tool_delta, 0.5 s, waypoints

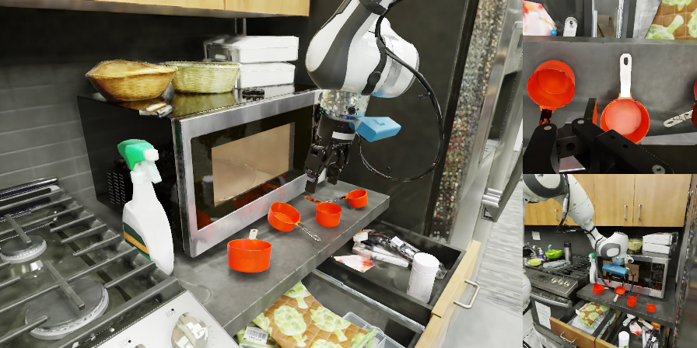R 132 310 676, -17 99 -2, -64 -12 -76, 87. Camera 451, 0 38 93, 100 -1 0

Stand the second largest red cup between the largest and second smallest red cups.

R515499492502503500499
